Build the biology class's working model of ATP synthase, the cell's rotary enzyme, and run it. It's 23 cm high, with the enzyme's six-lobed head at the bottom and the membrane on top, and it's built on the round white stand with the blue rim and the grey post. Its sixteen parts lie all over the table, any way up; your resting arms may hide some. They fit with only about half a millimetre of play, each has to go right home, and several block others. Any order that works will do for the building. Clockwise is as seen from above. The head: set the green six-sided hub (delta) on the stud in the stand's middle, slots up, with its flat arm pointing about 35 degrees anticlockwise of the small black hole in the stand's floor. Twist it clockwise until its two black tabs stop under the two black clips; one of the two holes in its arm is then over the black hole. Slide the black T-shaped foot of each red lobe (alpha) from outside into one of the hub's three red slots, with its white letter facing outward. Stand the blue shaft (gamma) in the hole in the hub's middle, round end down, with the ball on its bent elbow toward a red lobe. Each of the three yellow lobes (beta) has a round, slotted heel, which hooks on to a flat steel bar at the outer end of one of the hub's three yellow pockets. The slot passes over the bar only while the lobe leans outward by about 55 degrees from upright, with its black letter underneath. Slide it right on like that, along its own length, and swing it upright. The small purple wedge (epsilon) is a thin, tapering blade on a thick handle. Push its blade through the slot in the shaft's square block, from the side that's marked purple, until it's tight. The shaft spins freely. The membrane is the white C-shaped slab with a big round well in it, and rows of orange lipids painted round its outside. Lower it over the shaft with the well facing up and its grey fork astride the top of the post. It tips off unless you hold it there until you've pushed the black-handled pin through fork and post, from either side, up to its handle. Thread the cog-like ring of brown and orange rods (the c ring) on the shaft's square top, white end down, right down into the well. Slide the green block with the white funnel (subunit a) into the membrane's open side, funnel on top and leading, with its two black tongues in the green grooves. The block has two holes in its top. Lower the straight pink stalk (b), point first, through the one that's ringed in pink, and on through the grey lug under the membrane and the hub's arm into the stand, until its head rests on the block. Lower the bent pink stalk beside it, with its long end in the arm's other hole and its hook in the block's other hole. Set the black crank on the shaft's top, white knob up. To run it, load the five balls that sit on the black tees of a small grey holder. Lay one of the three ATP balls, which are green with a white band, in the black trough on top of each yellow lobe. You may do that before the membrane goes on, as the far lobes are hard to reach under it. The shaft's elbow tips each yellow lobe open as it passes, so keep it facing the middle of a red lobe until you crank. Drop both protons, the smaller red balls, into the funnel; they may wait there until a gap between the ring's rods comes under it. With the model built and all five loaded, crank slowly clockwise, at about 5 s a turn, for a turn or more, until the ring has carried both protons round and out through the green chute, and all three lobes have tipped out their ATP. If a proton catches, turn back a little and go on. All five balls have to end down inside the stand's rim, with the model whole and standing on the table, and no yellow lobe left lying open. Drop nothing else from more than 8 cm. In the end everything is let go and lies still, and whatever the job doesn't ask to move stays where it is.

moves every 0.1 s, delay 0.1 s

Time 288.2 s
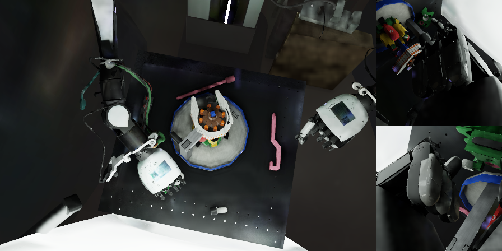C575 R485778291525595516445501584052 L580743312461589523423482439090

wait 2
R499507499
R498512499501501500500
R498512500
R500511499
R501509499
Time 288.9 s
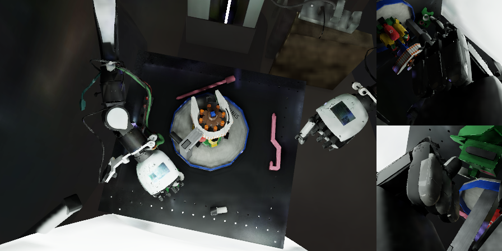C575 R484782290525595516446500584052 L580743312461589523423482439090

R501509499500501500500
R500508500
R500508500
R499507499
R499507499
